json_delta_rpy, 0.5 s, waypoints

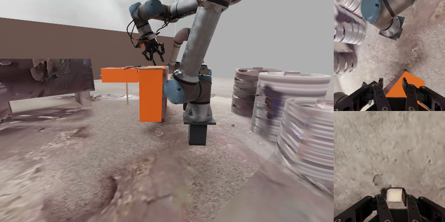R 157 -842 105, 20 16 -97, -62 78 0, 41. L 230 123 435, -36 -22 -91, 84 36 -42, 50. Camera 128 1172 453, 5 -95 -30, -100 -5 0

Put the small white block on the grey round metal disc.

{"right": {"position": {"x": 0.0, "y": 0.1, "z": -0.1}, "grip": 0.01}, "left": {"position": {"x": -78.6, "y": -98.6, "z": 42.5}, "rotation": {"roll": -29.5, "pitch": -14.6, "yaw": 20.4}, "grip": 0.57}}
